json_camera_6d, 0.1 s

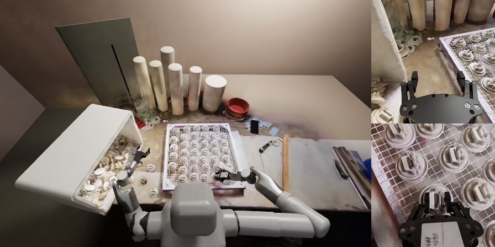R 229 383 1060, -61 24 75, 44 -69 57, 26. L -305 184 1048, 25 -58 78, 97 21 -15, 70. Camera 1158, 1 -63 -78
{"right": {"position": [0.229, 0.383, 1.060], "rotation": [-0.658, -0.682, -0.319, 0.438, -0.691, 0.574], "gripper": 0.026}, "left": {"position": [-0.305, 0.184, 1.048], "rotation": [0.072, -0.791, -0.608, 0.966, 0.207, -0.155], "gripper": 0.070}}

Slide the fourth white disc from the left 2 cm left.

{"right": {"position": [0.229, 0.384, 1.061], "rotation": [-0.658, -0.683, -0.317, 0.441, -0.691, 0.573], "gripper": 0.042}, "left": {"position": [-0.305, 0.184, 1.048], "rotation": [0.072, -0.791, -0.608, 0.966, 0.207, -0.155], "gripper": 0.070}}
